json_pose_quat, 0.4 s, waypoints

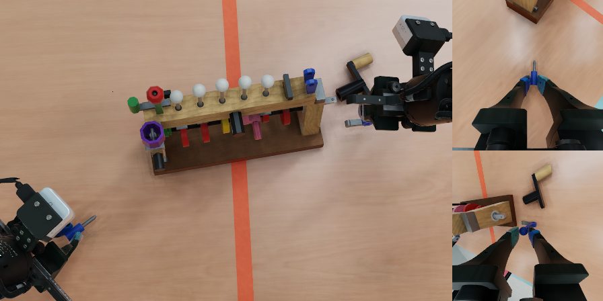R 343 -175 70, 23 40 -89, 4 -92 -40, 14. L 217 207 32, 42 -49 -76, -76 -65 0, 10. Camera 40 25 918, 30 -2 -95, -6 -100 0
{"right": {"position": [0.343, -0.175, 0.070], "rotation": [0.205, -0.972, 0.002, -0.118], "gripper": 0.014}, "left": {"position": [0.217, 0.207, 0.032], "rotation": [0.145, 0.852, -0.394, 0.312], "gripper": 0.010}}

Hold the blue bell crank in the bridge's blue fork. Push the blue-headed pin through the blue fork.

{"right": {"position": [0.344, -0.164, 0.195], "rotation": [0.238, -0.964, 0.004, -0.121], "gripper": 0.000}, "left": {"position": [0.227, 0.100, 0.086], "rotation": [0.231, 0.861, -0.194, 0.410], "gripper": 0.000}}
